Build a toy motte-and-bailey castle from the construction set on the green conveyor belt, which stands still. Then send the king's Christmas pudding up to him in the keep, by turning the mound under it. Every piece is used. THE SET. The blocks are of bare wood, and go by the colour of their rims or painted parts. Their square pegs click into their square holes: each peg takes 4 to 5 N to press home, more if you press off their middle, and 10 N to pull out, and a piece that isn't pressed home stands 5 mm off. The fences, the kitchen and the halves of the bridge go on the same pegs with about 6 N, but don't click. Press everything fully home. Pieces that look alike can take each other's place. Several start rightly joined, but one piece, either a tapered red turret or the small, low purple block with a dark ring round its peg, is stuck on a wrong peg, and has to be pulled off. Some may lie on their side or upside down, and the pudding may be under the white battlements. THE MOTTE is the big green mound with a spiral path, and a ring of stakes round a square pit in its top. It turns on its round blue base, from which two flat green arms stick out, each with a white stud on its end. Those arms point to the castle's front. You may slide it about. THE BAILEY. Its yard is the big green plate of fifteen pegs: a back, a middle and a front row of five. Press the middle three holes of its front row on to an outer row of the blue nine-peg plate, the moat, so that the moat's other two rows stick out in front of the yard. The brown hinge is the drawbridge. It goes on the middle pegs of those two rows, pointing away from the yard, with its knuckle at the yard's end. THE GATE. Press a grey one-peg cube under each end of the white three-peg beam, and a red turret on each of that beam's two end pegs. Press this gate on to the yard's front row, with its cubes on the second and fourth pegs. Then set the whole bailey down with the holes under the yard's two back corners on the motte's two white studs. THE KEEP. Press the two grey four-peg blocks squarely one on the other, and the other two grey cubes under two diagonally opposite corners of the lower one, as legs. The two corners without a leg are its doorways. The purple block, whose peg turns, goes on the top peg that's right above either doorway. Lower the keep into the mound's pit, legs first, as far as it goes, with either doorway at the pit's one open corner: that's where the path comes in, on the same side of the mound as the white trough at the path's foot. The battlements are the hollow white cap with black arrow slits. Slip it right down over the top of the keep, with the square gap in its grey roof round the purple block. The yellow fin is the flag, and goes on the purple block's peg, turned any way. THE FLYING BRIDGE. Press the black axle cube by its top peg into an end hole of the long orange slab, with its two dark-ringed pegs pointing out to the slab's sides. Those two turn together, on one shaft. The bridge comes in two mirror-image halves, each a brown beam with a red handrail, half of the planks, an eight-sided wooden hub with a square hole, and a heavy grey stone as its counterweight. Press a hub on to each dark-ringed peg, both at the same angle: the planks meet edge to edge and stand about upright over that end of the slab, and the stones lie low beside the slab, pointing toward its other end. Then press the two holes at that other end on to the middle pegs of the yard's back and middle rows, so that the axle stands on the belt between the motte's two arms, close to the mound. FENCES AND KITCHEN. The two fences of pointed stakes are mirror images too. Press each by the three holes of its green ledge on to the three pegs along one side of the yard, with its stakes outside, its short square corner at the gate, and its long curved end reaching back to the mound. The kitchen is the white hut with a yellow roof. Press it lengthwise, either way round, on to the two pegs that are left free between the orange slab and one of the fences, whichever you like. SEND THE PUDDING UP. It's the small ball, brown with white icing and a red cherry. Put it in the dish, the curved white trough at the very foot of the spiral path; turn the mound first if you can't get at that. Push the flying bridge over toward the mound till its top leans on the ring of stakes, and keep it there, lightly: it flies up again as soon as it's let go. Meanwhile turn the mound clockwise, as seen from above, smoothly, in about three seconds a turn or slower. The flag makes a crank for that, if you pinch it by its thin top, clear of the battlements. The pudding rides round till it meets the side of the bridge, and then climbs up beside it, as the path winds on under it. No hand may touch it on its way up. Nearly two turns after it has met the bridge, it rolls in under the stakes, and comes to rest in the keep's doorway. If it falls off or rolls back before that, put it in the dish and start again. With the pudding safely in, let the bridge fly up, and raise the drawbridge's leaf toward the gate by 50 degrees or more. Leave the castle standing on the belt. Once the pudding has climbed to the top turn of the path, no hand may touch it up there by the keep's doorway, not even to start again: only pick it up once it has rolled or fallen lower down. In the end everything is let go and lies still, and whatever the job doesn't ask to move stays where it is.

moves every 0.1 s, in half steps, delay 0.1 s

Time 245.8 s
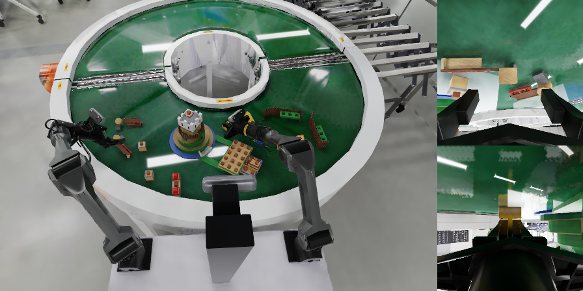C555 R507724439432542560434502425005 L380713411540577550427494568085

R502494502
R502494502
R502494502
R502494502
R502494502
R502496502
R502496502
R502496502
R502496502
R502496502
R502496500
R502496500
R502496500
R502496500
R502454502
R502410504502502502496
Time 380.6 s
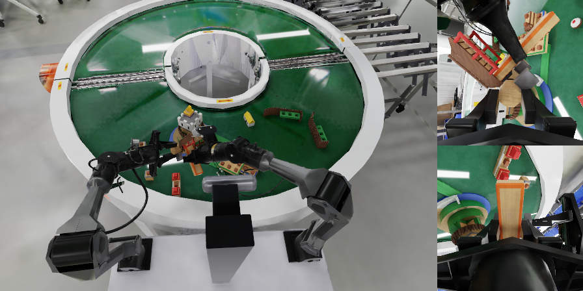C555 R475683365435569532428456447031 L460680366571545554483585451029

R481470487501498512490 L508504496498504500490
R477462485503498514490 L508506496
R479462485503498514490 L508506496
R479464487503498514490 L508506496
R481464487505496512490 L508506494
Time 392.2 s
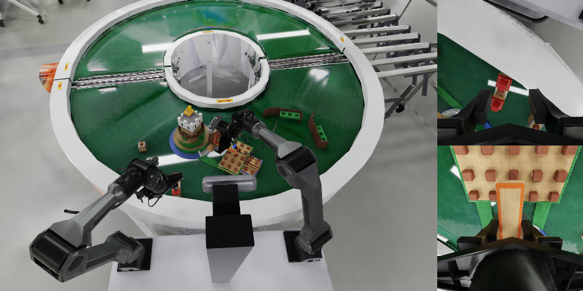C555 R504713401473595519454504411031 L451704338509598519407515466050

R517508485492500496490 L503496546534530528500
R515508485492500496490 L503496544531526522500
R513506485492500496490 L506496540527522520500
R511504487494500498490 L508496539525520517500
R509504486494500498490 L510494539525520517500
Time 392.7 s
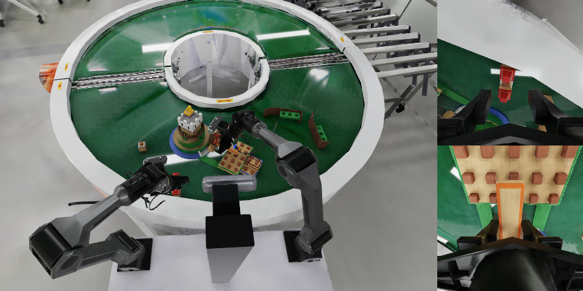C555 R505714400474595518453504412031 L452703341502596529403509479050

R509504486494500498490 L510492541527522516500
R509502488 L510492539525520513500
R509502488 L506492536521516511500
R509502488 L504496532518514509500
R509502488 L502496530516512509500
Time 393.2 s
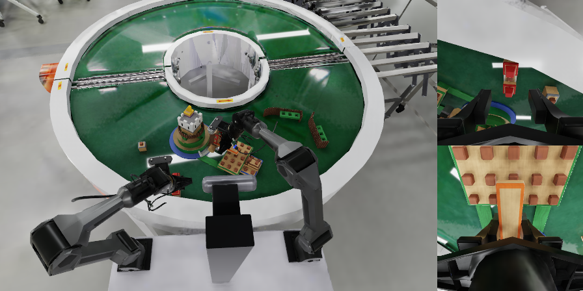C555 R505714400474595518453504412031 L454702343500594535401506485050

R507502488 L502496530516512509500
R507500490 L500496530516510509500
R504498492 L500496530516510507500
R502498492 L500496530516510507500
R502498494 L500496530516510507500
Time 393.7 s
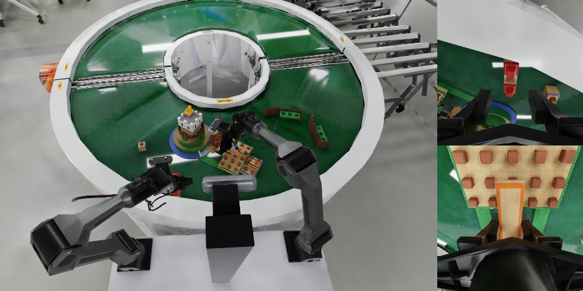C555 R506715400475595516453503412031 L454702343500594535401506486050

R502496494 L500498530516510507500
R502496494 L500498530516510509500
R502496494 L500496530516510509500
R502496494 L498498530516510509500
R500496494 L498498528514510509500
R500496494 L498498528514512509500
R500496494 L498498528514512509500
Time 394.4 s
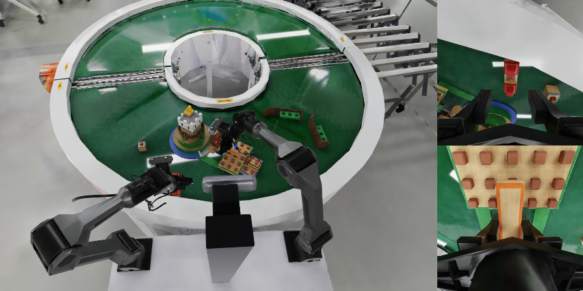C555 R506715399475596516453503412031 L454702343500593536401506486050

R500496496 L498498528514510509500
R500496496 L498498528514510507500
R502500494496498498490 L498498528514510507500
R502504494494500498490 L498498528514510509500
R502508494 L498498528514510509500
R500514498 L498498528514510507500
R498518500 L498498528514510507500
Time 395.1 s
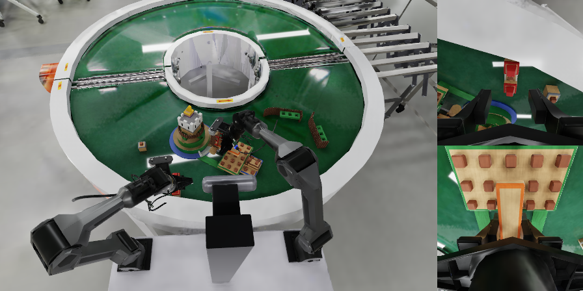C555 R506715399476596515454502411031 L454702343500593536401506486050

R498524500 L498498528514510509500
R498524500 L498498528514510509500
R498518500 L498498528514510507500
R498514500 L498498528514510507500
R498510502 L498498528514510509500
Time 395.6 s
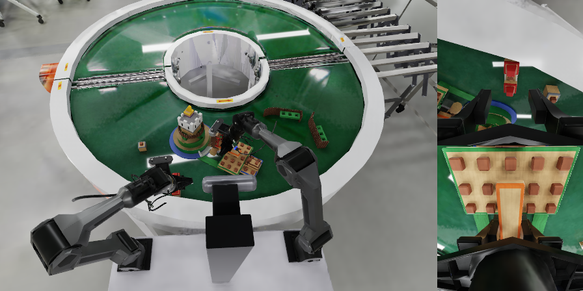C555 R507717398476596514454502411031 L454702343500593536401506486050

R496510502 L498498528514510509500
R498510502 L498498528514510507500
R496510502 L498498528514510507500
R496508502 L498498528514510509500
R496508502 L498498528514510509500
R496508502 L498498528514510507500
R496508502 L498498528514510507500
R496508502 L498498528514510509500
R498506502 L498498528514510509500
L498498528514510507500
L498498528514510507500
L498498528514510509500
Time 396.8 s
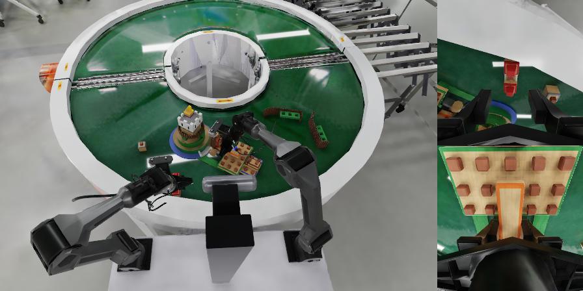C555 R507718398476596514453501411031 L454702343500593536401506486050

R498500500 L498498528514510509500
R498498500 L498498528514510507500
R498500500 L498498528514510507500
L498498528514510509500
R498502500 L498498528514510509500
R498504500 L498498528514510507500
R498506498 L498498528514510507500
R498506498 L498498528514510509500
R500508496 L498498528514510509500
R500510496 L498498528514510507500
R500508492 L498498528514510507500
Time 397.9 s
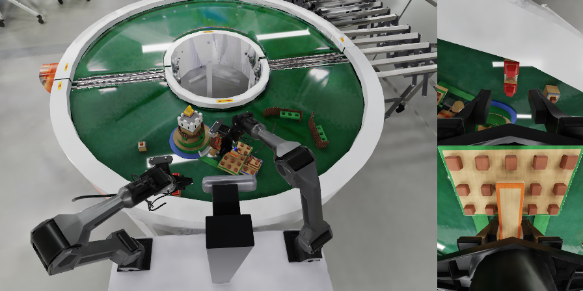C555 R506719399476596514453501412031 L454702343500593536401506486050

R501508490 L498498528514510509500
R499508490 L498498528514510509500
R497508490 L498498528514510507500
R496506496 L498498528514510507500
R494504500 L498498528514510509500
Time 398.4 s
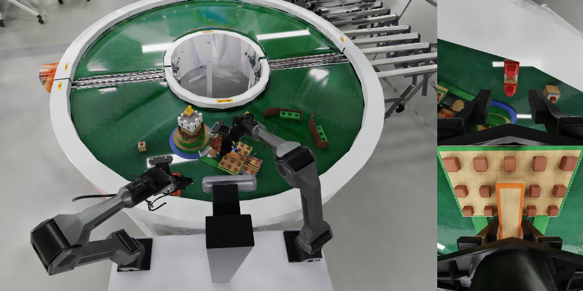C555 R506720398476596514453501412031 L454702343500593536401506486050

R496502502 L498498528514510507500
R500502504 L498498528514510507500
R502498504 L498498528514510509500
R506496502 L498498528514510509500
R506496498 L498498528514510507500
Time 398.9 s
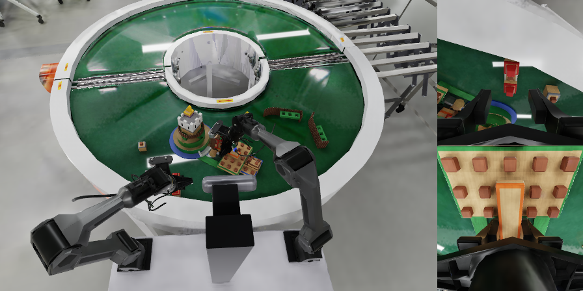C555 R506720398476596513453501412031 L454702343500593536401506486050

R506498496 L498498528514510507500
R504498494 L498498528514510507500
R502498494 L498498528514510509500
R504512492496498496490 L498498528514510509500
R507526490492498494490 L498498528514510507500
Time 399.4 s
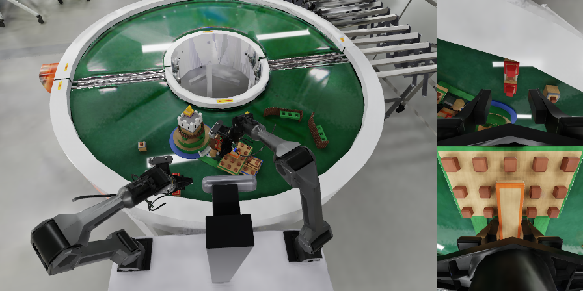C555 R506720398476596513453501412031 L454702343500593536401506486050

R511536485490498491490 L498498528514510507500
R515546481489498489490 L498498528514510509500
R515544481489498489490 L498498528514510509500
R513542481489498489490 L498498528514510507500
R513542481489498489490 L498498528514510507500
R513540481489498489490 L498498528514510509500
R511530487492498492490 L498498528514510509500
R507518490494498496490 L498498528514510507500
R502508494498500498490 L498498528514510507500
R500498500500500498490 L498498528514510509500
L498498528514510509500
L498498528514510507500
L498498528514510507500
L498498528514510509500
L498498528514510509500
L498498528514510507500
L498498528514510507500
L498498528514510509500
L498498528514510509500
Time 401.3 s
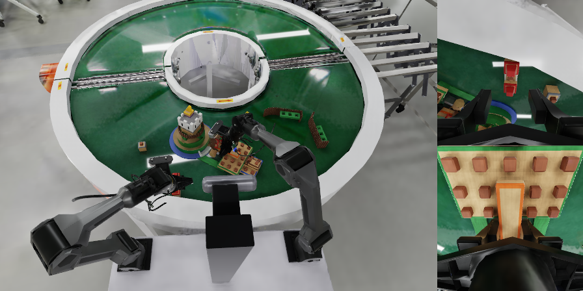C555 R506720398476596513453501412031 L454702343500593536401506486050

L498498528514510507500
L498498528514510507500
L498498528514510509500
L498498528514510509500
R500500500500500500523 L498498528514510507500
R500498500500500500523 L498498528514510507500
R500496500500500500519 L498498528514510509500
R502494498 L498498528514510509500
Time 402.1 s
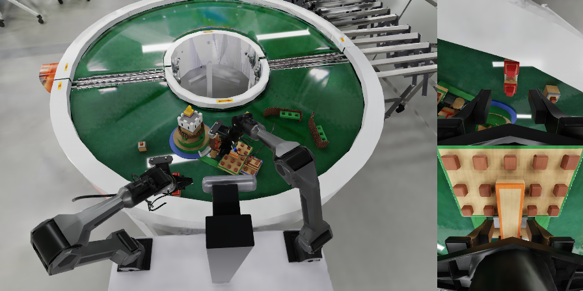C555 R506720399476596514453501412052 L454702343500593536401506486050

R506480496 L498498528514510507500
R508466494 L498498528514510507500
R508470492 L498498528514510509500
R510478493 L498498528514510509500
R510488495 L498498528514510507500
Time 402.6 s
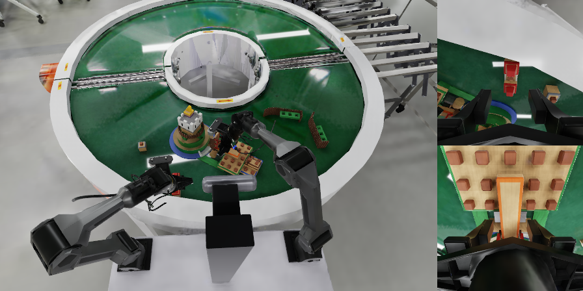C555 R505717399476596514453501412053 L454702343500593536401506486050

R510492495 L498498528514510507500
R510494497 L498498528514510509500
R510494497 L498498528514510509500
R510494497 L498498528514510507500
R510494497 L498498528514510507500
R510494497 L498498528514510509500
R510494497 L498498528514510509500
R508494496 L498498528514510507500
R508496498 L498498528514510507500
R508496498 L498498528514510509500
R508496498 L498498528514510509500
R508496498 L498498528514510507500
R508496498 L498498528514510507500
R508496498 L498498528514510509500
R508496498 L498498528514510509500
R508496498 L498498528514510507500
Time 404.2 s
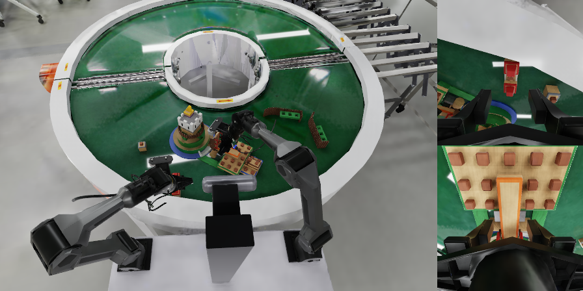C555 R506716399476596514453501411053 L454702343500593536401506486050

R504498498 L498498528514510507500
R502502498 L498498528514510509500
R502504498 L498498528514510509500
R502502498 L498498528514510507500
L498498528514510507500
R502502498 L498498528514510509500
L498498528514510509500
L498498528514510507500
L498498528514510507500
L498498528514510509500
R515474491502504504500 L498498528514510509500
R527446486504508508500 L498498528514510507500
R527462486504510508500 L498498528514510507500
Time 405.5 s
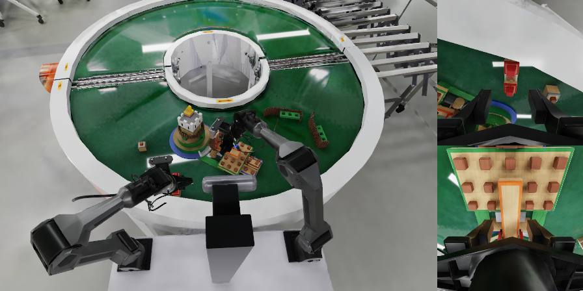C555 R509712398476596515452502412053 L454702343500593536401506486050

R517490491504508508500 L498498528514510509500
R506518492502506506500 L498498528514510509500
R500526498502504506500 L498498528514510507500
R498520502504504508500 L498498528514510507500
R498516504504504508500 L498498528514510509500
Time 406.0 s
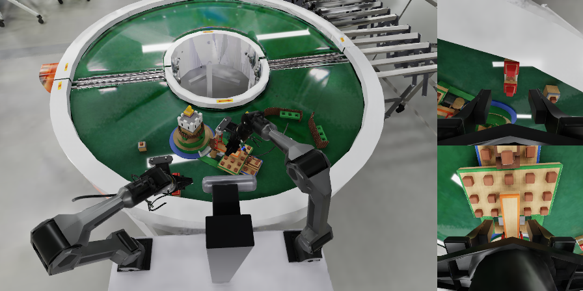C555 R513711395474595517449501414053 L454702343500593536401506486050

R498516504504504508500 L498498528514510509500
R496516504504502506500 L498498528514510507500
R494512504504502506500 L498498528514510507500
R492506506 L498498528514510509500
R492504508 L498498528514510509500
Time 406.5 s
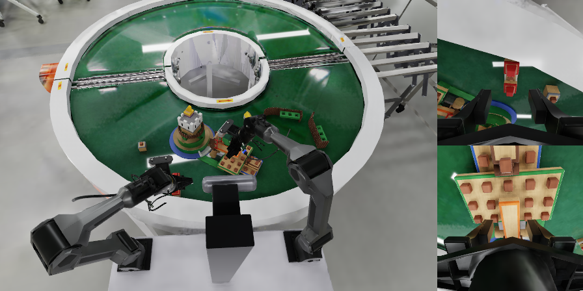C555 R514714394473595518447501415053 L454702343500593536401506486050

R492502508 L498498528514510507500
R492502506 L498498528514510507500
R492504506 L498498528514510509500
R492504506 L498498528514510509500
R492504506 L498498528514510507500
R492504506 L498498528514510507500
R492504506 L498498528514510509500
R492504506 L498498528514510509500
R496504504 L498498528514510507500
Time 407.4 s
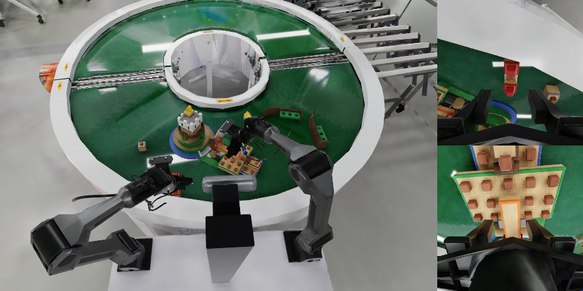C555 R514713395472594519447501415053 L454702343500593536401506486050

R498504502 L498498528514510507500
R498504502 L498498528514510507500
R498504502 L498498528514510509500
R498504502 L498498528514510509500
R498504502 L498498528514510507500
R498504502 L498498528514510507500
R498504502 L498498528514510509500
R498504502 L498498528514510509500
R498504502 L498498528514510507500
R498504502 L498498528514510507500
R498504502498500500460 L498498528514510509500
R498502502500500500460 L498498528514510509500
R500500500500500500462 L498498528514510507500
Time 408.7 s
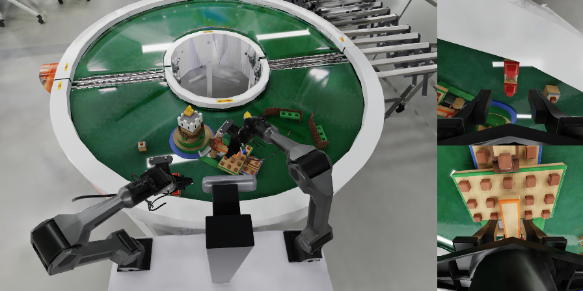C555 R513714395471594519447501415028 L454702343500593536401506486050

R500498500500500500482 L498498528514510507500
L498498528514510509500
L498498528514510509500
L498498528514510507500
L498498528514510507500
L498498528514510509500
L498498528514510509500
L498498528514510507500
L498498528514510507500
L498498528514510509500
L498498528514510509500
L498498528514510507500
L498498528514510507500
L498498528514510507500
L498498528514510509500
L498498528514510509500
L498498528514510507500
L498498528514510507500
R500502500 L498498528514510509500
R500506500 L498498528514510509500
R498512500 L498498528514510507500
R498518500 L498498528514510507500
R500522500 L498498528514510509500
